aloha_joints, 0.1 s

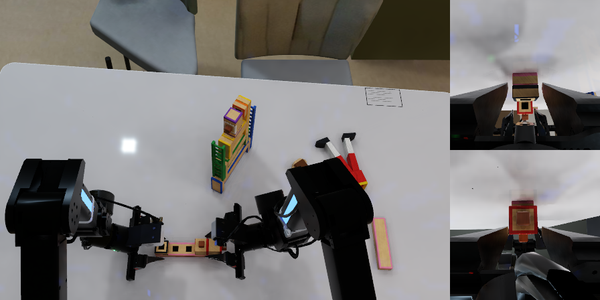R joints 17 144 57 22 -53 -62, 316 4 45, 1 86 -51, -100 2 2, 48. L joints -1 145 62 -4 47 91, 323 126 19, 0 -70 -71, 100 -3 3, 47. Camera 6 -11 1023, 50 -2 -86, -4 -100 1
[-0.021, 2.534, 1.085, -0.068, 0.829, 1.596, 0.56, 0.300, 2.505, 1.003, 0.376, -0.919, -1.086, 0.57]

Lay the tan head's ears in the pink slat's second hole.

[-0.011, 2.513, 1.080, -0.099, 0.830, 1.614, 0.58, 0.249, 2.371, 0.970, 0.243, -0.835, -1.008, 0.62]
